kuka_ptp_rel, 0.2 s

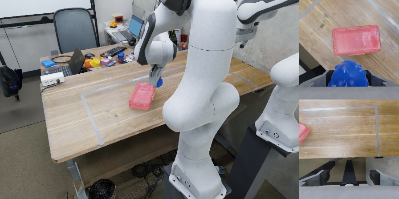R joints -1 -39 -1 -159 -1 120 46, 327 -262 315, 1 0 -100, -4 -100 0, 78. L joints -1 3 -12 -147 4 150 -16, 443 147 160, 2 2 -100, 70 -72 0, 54. Camera -352 624 727, 71 -39 -59, -48 -88 0

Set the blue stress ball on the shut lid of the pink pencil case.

L: PTP_REL {A1 0.97, A2 3.05, A3 0.97, A4 4.02, A5 0.73, A6 -1.02, A7 1.42}
L: GRIP(49.3)
